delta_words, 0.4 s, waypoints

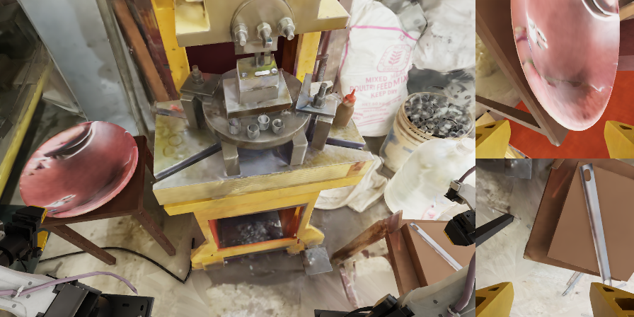R 513 669 227, -10 100 2, 95 8 29, 52. L -549 674 271, -1 59 81, 27 -78 57, 66. Camera 1351, -3 82 57, 100 4 0

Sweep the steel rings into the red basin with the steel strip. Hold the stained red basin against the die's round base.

R right 44 down 55 near 8 ccw 7 tipright 3 close 1 L left 7 down 49 away 11 tipaway 6 ccw 8 tipright 14 close 1
